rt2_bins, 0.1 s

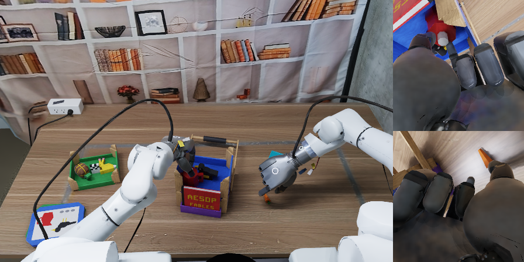R 480 -212 58, 34 2 -94, 7 -100 0, 32, tips -61 -143 232, -59 -184 231, -28 -136 138, -7 -141 132, 7 -152 120. L 495 51 164, -3 -8 -100, 100 8 -3, 22, tips -63 151 220, -62 182 219, -32 148 126, -15 158 120, 5 162 111. Camera -182 47 963, 73 -2 -68, -4 -100 -1

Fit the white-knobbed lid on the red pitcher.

0 128 128 128 128 128 128 165 128 128 128 128 128 128 128 128 128 128 128 128 128 128 128 128 131 144 126 133 136 187 128 128 128 128 128 128 128 128 128 128 128 128 128 128 128
